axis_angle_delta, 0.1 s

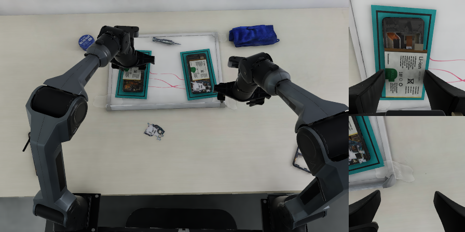R 327 -187 68, 3 -2 -100, -13 -99 1, 84. L 451 153 54, 11 -1 -99, -6 -100 1, 60. Camera -2 1 847, 33 1 -94, 1 -100 -1

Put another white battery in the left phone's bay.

right position: -2.3 -3.5 0.3; rotation: 0.06 -0.48 -0.88 2.4; gripper: 8.4
left position: 2.0 0.0 -0.9; rotation: 0.12 -0.24 0.96 2.1; gripper: 4.8
